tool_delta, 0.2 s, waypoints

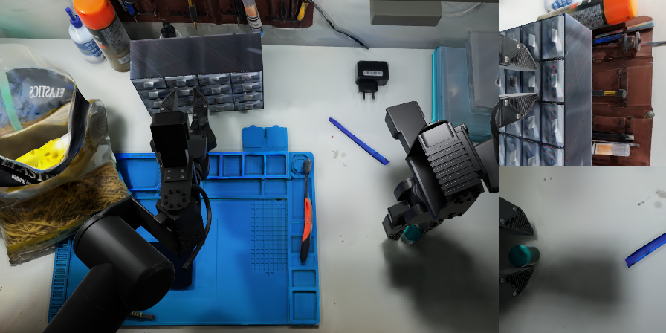R 239 829 159, 4 99 -14, 97 0 25, 41. L -130 766 364, -6 38 92, 100 1 6, 30. Camera 867, -3 95 30, 100 3 0

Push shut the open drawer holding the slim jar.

R499501500500500500476 L489499497500500500501
